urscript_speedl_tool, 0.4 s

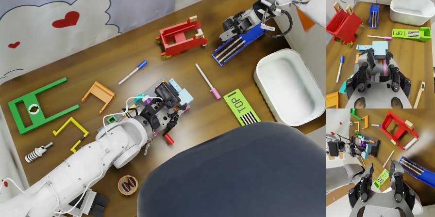R 181 829 405, -68 71 -21, 39 59 71, 46. L 45 912 218, 66 48 57, 65 0 -76, 32. Camera 1030, 0 98 21, 100 0 0

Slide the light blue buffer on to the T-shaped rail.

speedl(in_tool([0.000, 0.000, 0.000, 0.00, 0.00, 0.00]), a=5) # right
rq_move(156) # right
speedl(in_tool([-0.004, -0.021, 0.000, -0.01, 0.00, -0.01]), a=5) # left
rq_move(255) # left
